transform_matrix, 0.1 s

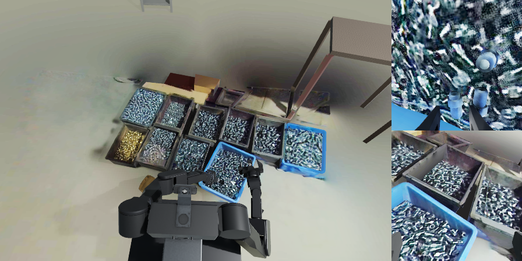R 423 -378 336, 93 -1 -36, 9 -96 27, 99. L 404 -156 94, 34 -25 -91, -86 29 -41, 26. Camera -160 -41 1577, 55 1 -84, 4 -100 1
right matrix: 0.345 0.094 0.934 0.423 0.287 -0.958 -0.010 -0.378 0.894 0.271 -0.357 0.336; gripper: 0.099
left matrix: -0.367 -0.865 0.343 0.404 -0.923 0.292 -0.252 -0.156 0.118 -0.409 -0.905 0.094; gripper: 0.026

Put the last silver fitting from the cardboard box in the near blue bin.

left matrix: -0.364 -0.871 0.329 0.394 -0.920 0.280 -0.276 -0.143 0.148 -0.403 -0.903 0.139; gripper: 0.027
